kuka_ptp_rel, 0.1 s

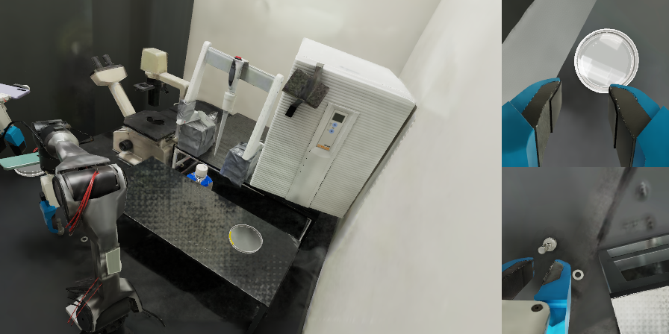R joints 68 94 -77 -1 65 133, 146 34 61, 5 8 -100, 93 -37 1, 26. L joints 22 67 -64 3 69 132, 250 382 97, 27 13 -95, 39 -92 -1, 45. Camera -242 -525 782, 82 19 -54, 38 -88 27

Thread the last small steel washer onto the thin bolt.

R: PTP_REL {A1 0.11, A2 -0.33, A3 0.24, A4 0.02, A5 0.30, A6 -3.85}
R: GRIP(27.1)
L: GRIP(43.9)
